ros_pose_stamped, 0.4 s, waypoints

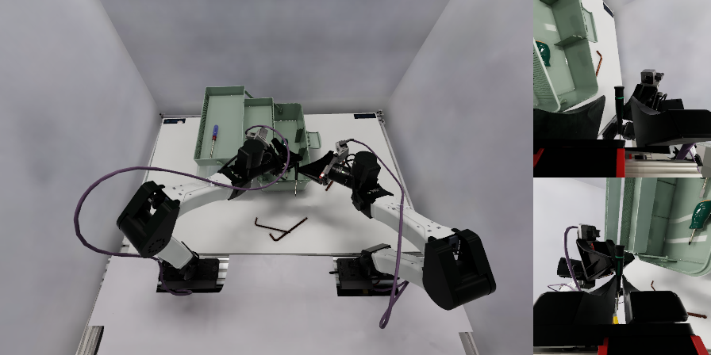R 282 -84 224, 58 80 -16, 12 -28 -95, 10. L 318 -62 220, 59 -76 -27, -12 -42 90, 49. Camera -119 23 854, 51 2 -86, 0 -100 -2
right_pose: {position: {x: 0.2823, y: -0.0840, z: 0.2242}, orientation: {x: -0.749, y: 0.141, z: -0.280, w: 0.584}}
right_gripper: {position: 0.0101}
left_pose: {position: {x: 0.3179, y: -0.0617, z: 0.2199}, orientation: {x: 0.788, y: 0.123, z: 0.295, w: 0.526}}
left_gripper: {position: 0.0492}

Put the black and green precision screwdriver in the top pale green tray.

right_pose: {position: {x: 0.2820, y: -0.0841, z: 0.2231}, orientation: {x: -0.750, y: 0.144, z: -0.281, w: 0.582}}
right_gripper: {position: 0.0000}
left_pose: {position: {x: 0.3222, y: -0.0730, z: 0.2245}, orientation: {x: 0.781, y: 0.120, z: 0.294, w: 0.538}}
left_gripper: {position: 0.0462}
